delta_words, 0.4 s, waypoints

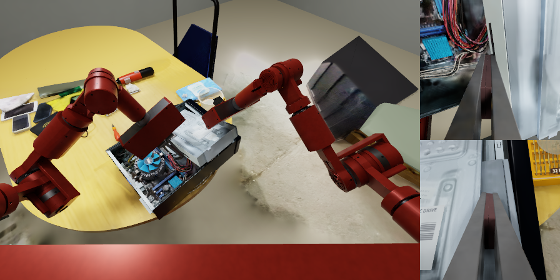R 10 524 471, -41 84 35, 76 11 63, 0. L -94 531 348, 42 91 1, 72 -34 61, 0. Base. Head 0 53. Camera 655, 0 80 60, 100 -1 0

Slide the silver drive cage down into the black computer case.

R left 9 away 2 ccw 1 tipleft 1 L left 1 up 1 away 8 tipaway 1 E500499
